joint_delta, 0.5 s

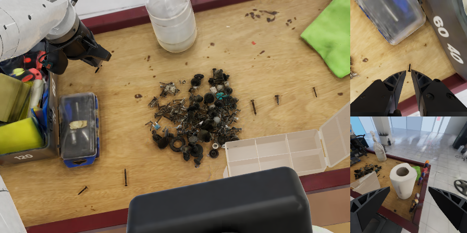R joints 12 56 -7 -129 55 31 48, 262 -408 232, 76 31 -58, 39 -92 2, 89. L joints 164 71 -115 -60 69 -42 26, 548 227 36, 9 -7 -99, 59 81 0, 22. Camera -3 -14 869, 42 9 -90, -13 -98 -16

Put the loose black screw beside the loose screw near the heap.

L521511514528554534555501
